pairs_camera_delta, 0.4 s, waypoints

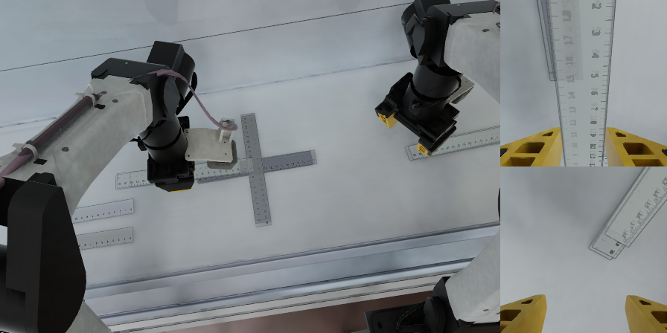R 260 -56 708, 8 43 90, 66 65 -37, 53. L -115 8 713, 7 42 90, 11 90 -43, 27. Camera 717, -8 -39 -92

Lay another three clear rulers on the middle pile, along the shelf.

R: position x=+84 y=-8 z=+3 rotation rx=+3.1 ry=+7.7 rz=+18.2 grip=+1 | L: position x=+86 y=-26 z=+8 rotation rx=+1.3 ry=+0.0 rz=-1.8 grip=-5
